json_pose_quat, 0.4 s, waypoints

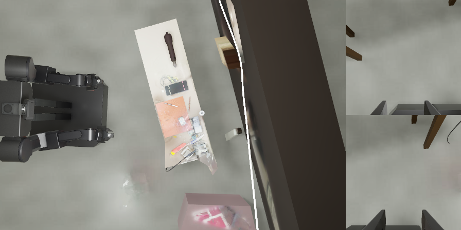R 500 -133 155, 57 0 -82, 0 -100 1, 31. L 428 182 171, 58 0 -81, 0 -100 0, 31. Base. Camera 833 5 2005, 3 0 -100, 100 5 3
{"right": {"position": [0.500, -0.133, 0.155], "rotation": [0.002, 0.954, 0.002, 0.300], "gripper": 0.031}, "left": {"position": [0.428, 0.182, 0.171], "rotation": [0.000, 0.952, 0.000, 0.306], "gripper": 0.031}, "base": [0.000, 0.000, 0.000]}

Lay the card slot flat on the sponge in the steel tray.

{"right": {"position": [0.501, -0.133, 0.155], "gripper": 0.032}, "left": {"gripper": 0.032}, "base": [0.020, -0.001, 0.000]}
